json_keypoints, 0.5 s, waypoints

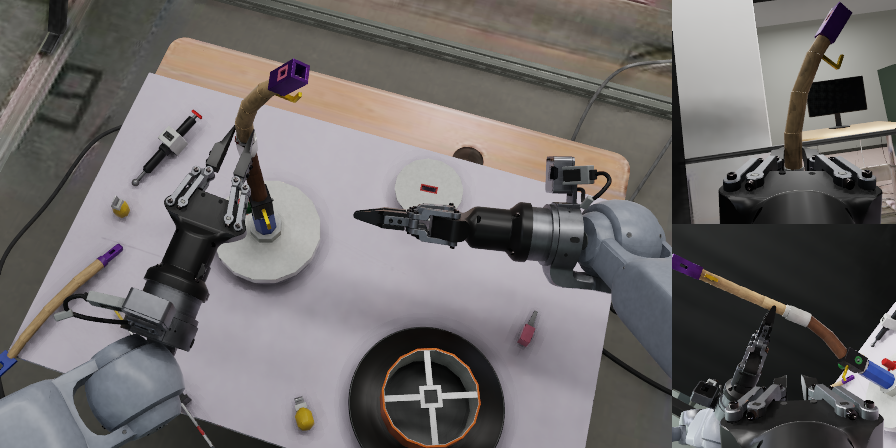R 479 104 232, -19 98 -3, 51 8 -86, 16. L 502 256 297, 99 -4 13, -2 -99 -12, 20. Camera 156 30 983, 37 12 -92, 32 -95 0
{"right": {"points": [501.8, -14.0, 234.8, 469.3, 102.3, 247.2, 488.0, 105.1, 216.0]}, "left": {"points": [382.9, 260.7, 281.5, 501.4, 236.6, 294.5, 502.2, 276.3, 299.1]}}

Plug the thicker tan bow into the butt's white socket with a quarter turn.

{"right": {"points": [501.9, -14.2, 234.5, 469.4, 102.1, 247.1, 488.1, 105.0, 215.7]}, "left": {"points": [393.9, 317.0, 288.4, 496.7, 254.5, 293.9, 505.3, 272.2, 297.2]}}
